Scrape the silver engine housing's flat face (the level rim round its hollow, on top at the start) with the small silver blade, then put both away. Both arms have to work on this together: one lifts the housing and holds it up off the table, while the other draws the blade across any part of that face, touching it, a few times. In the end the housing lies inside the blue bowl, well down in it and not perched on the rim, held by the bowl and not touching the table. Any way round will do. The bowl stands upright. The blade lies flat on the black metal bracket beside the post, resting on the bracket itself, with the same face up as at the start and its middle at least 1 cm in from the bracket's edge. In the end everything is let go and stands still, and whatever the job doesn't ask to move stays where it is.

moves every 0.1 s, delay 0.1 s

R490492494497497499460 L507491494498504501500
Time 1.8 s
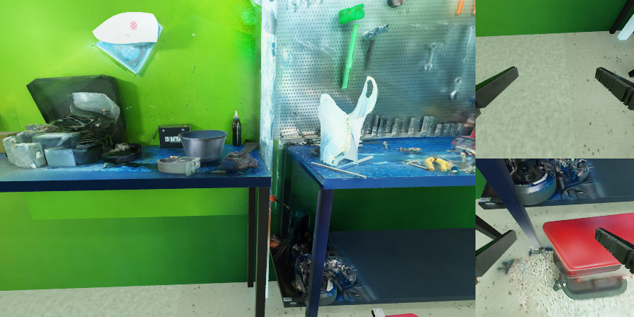C517 R602680387502567574600499498092e604641259 L400691372498565576600503500092e397643241 E500517

R482487485493493496460 L516482488497509501500
R473480480490489495460 L523473482496513502500
R467474476488487494460 L527467477494515503500
R466471475488487494473 L528465476494516503500
R466471475488487494486 L528464477494516503500
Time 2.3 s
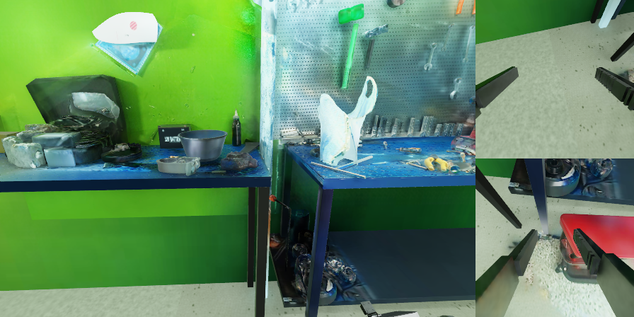C517 R588669377495578562599494516037e602638267 L410678363511571570598506479092e386641243 E500517

R466471476488487494495 L527464478494516503500
R466470476489487494500 L527463479495517503500
R467468477489487493500 L527462479494517503500
R468468477488488493500 L526462479494516503500
R468467477488488494500 L525460480495516503500
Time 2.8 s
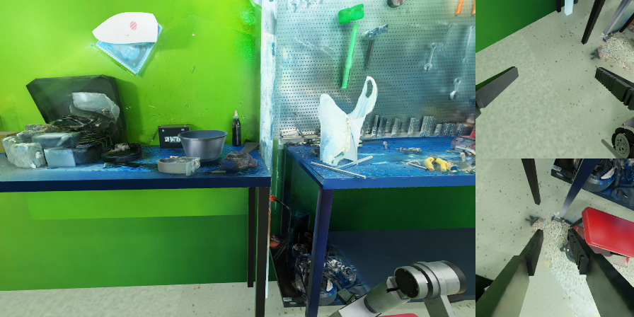C517 R568652364490590542590490542028e595629286 L425657351526579555586507449092e376635259 E500517

R468466478488487494500 L525459481495516503500
R469465479488487494500 L524458482495516502500
R470463479488487495500 L524457482495517502500
R473461480488487494500 L522456483494517503500
R474459481489487494500 L521454485495516503500
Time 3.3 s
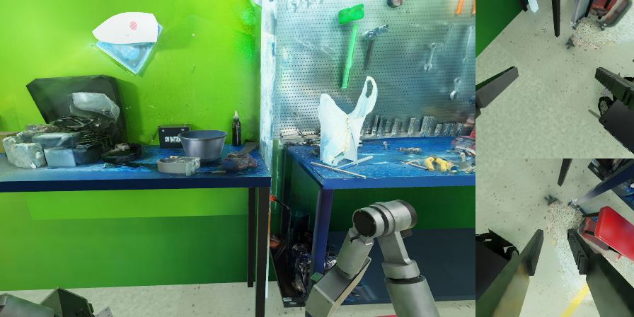C517 R550632353493598518576494565028e581610304 L438636339536586536566504425092e376623284 E500517

R480455485489487494500 L517452488495516503500
R486453488490487495500 L513449491495517503500
R492473492493494497500 L507470496497510501500
R498471490498498499500e446468475 L503466500500506500500
R501475498498500499500e458470480 L502475499500504500500
